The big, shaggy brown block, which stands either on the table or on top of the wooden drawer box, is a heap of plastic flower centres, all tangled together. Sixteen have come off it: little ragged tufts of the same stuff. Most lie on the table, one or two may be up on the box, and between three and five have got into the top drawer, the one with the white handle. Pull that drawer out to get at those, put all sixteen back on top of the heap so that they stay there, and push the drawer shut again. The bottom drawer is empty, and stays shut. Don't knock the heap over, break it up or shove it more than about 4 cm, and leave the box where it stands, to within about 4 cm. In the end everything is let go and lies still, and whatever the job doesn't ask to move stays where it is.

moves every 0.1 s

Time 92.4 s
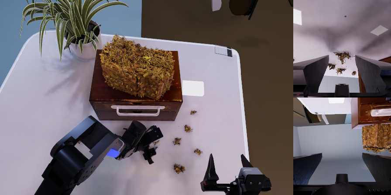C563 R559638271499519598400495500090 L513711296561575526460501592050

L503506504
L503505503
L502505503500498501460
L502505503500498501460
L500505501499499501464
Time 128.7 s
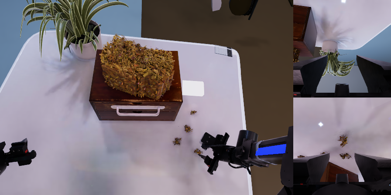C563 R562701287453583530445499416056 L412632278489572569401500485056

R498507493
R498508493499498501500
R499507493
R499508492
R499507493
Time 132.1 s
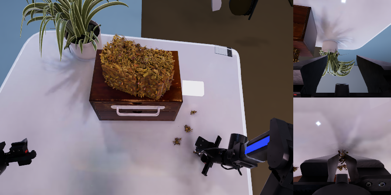C563 R559713287450582529448498415013 L412632278489572569401500485056

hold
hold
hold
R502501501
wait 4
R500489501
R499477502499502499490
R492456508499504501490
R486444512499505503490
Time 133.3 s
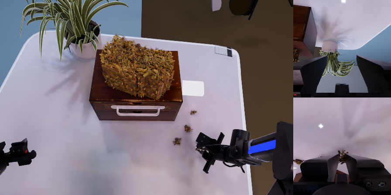C563 R559702289455584530445500417013 L412632278489572569401500485056

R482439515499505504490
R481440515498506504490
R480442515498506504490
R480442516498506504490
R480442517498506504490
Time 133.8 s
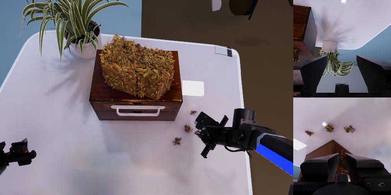C563 R552675299456583533438499421013 L412632278489572569401500485056

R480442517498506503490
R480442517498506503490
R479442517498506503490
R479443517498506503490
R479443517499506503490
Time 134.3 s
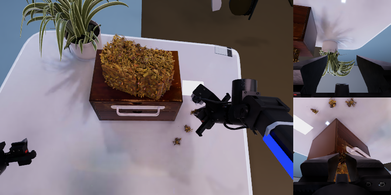C563 R543649309459583536431498427013 L412632278489572569401500485056

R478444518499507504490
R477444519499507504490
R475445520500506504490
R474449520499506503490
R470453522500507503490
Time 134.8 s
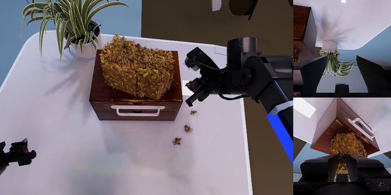C563 R533623321461582542424498435013 L412632278489572569401500485056

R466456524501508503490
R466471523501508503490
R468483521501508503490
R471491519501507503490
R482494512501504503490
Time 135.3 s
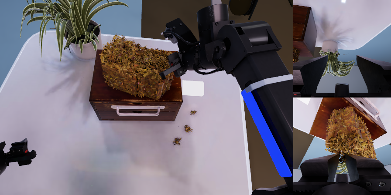C563 R518613332465580549418498443013 L412632278489572569401500485056

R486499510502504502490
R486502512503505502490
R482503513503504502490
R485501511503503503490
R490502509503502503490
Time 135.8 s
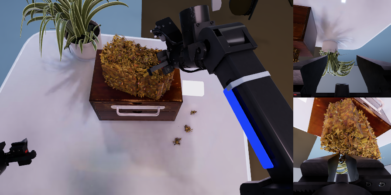C563 R513616337468579553414500449013 L412632278489572569401500485056

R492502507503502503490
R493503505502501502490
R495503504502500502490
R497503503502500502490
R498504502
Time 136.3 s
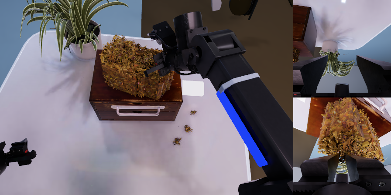C563 R512620338469579554413500450013 L412632278489572569401500485056

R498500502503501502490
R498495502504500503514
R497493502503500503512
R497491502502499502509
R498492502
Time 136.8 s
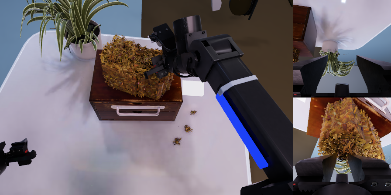C563 R512621338470578555413501452024 L412632278489572569401500485056

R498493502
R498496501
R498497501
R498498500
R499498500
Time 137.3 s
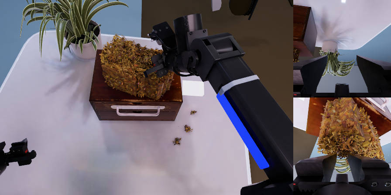C563 R511620338469577556413500451024 L412632278489572569401500485056

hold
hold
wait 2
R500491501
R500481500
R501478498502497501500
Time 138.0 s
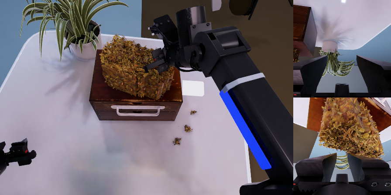C563 R511614339467575558413500451024 L412632278489572569401500485056

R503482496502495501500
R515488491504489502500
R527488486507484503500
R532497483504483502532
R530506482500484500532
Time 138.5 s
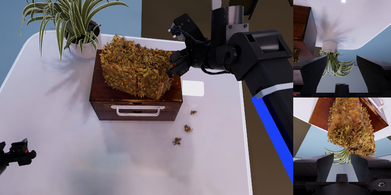C563 R522610334455571555423500436045 L412632278489572569401500485056

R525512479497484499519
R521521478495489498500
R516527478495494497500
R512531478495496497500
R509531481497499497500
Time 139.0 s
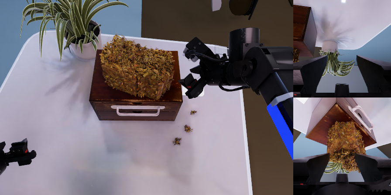C563 R531622324451576543431496428056 L412632278489572569401500485056

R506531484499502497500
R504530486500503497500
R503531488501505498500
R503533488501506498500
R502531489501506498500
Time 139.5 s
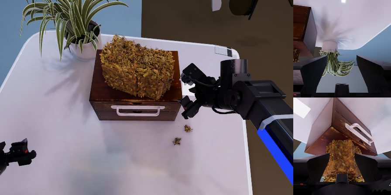C563 R532638317456578544427498432056 L412632278489572569401500485056

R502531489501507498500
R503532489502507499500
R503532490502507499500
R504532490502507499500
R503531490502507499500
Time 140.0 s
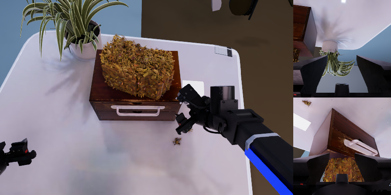C563 R533655310463579549421500439056 L412632278489572569401500485056

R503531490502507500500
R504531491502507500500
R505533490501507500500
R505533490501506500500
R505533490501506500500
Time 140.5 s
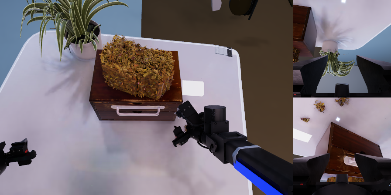C563 R535670304467578553416501446056 L412632278489572569401500485056

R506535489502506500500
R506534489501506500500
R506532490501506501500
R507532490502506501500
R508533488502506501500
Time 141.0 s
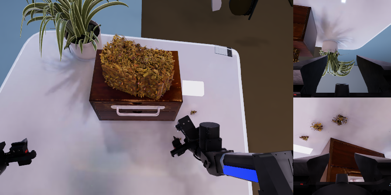C563 R537687298471578556412500453056 L412632278489572569401500485056

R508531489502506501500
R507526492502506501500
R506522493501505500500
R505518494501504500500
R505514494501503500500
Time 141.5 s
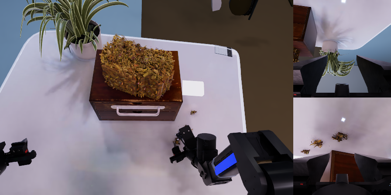C563 R539699295473576559409500459056 L412632278489572569401500485056

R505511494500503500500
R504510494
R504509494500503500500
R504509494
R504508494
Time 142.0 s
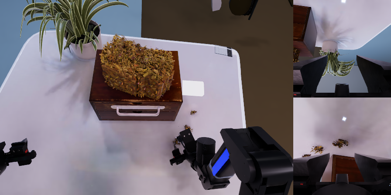C563 R540703293474575560408500461056 L412632278489572569401500485056

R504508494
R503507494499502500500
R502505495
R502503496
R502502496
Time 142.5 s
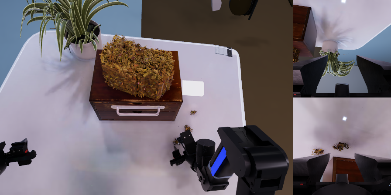C563 R541705293474575561408500462056 L412632278489572569401500485056

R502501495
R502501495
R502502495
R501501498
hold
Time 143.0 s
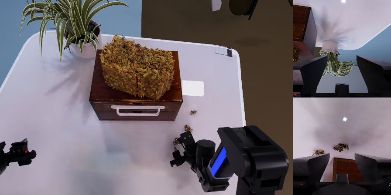C563 R541705292475576561407500463056 L412632278489572569401500485056

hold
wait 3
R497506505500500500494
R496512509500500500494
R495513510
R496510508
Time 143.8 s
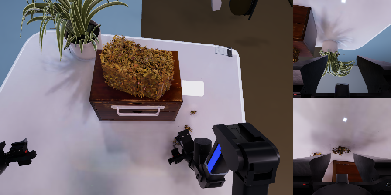C563 R540709295475576560407500463050 L412632278489572569401500485056

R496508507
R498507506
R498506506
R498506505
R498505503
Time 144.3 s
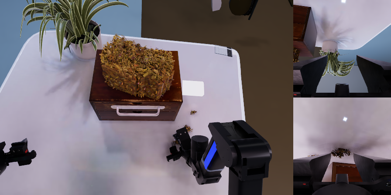C563 R539712298475575561407500463050 L412632278489572569401500485056

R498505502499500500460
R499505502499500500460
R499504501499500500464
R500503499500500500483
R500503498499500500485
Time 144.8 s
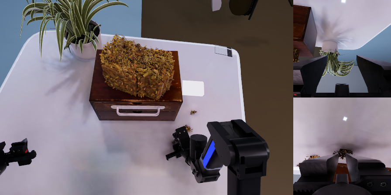C563 R538712299475575561407500463016 L412632278489572569401500485056

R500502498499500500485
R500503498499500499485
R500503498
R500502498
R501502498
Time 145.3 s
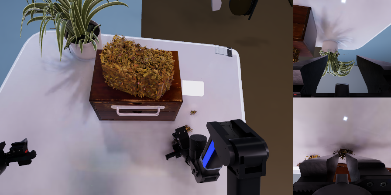C563 R538712299476575561407500463016 L412632278489572569401500485056

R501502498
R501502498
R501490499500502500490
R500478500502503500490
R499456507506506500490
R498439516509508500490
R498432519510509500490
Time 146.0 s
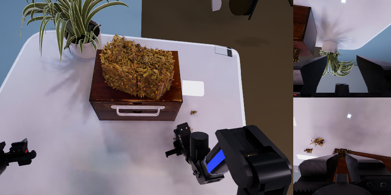C563 R538696301481573566405503469016 L412632278489572569401500485056

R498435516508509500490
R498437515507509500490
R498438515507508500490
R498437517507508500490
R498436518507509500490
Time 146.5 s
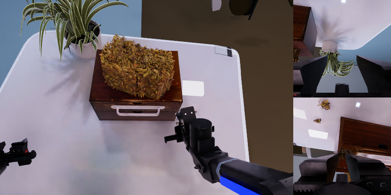C563 R537667308491565575402507481016 L412632278489572569401500485056

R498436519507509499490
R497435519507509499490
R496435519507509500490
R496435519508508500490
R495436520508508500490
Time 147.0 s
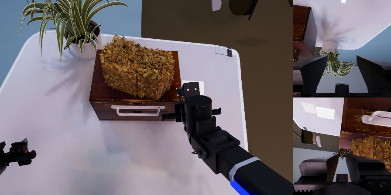C563 R535639316502558581401511494016 L412632278489572569401500485056

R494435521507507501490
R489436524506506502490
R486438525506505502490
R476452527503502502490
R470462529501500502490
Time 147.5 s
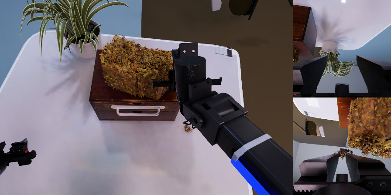C563 R526614329506553584401511500016 L412632278489572569401500485056

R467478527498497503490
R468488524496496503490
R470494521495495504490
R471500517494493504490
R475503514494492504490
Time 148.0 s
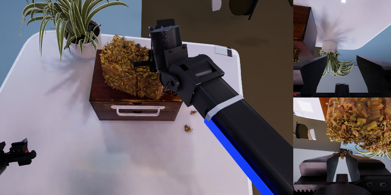C563 R513613340498561579401507492016 L412632278489572569401500485056

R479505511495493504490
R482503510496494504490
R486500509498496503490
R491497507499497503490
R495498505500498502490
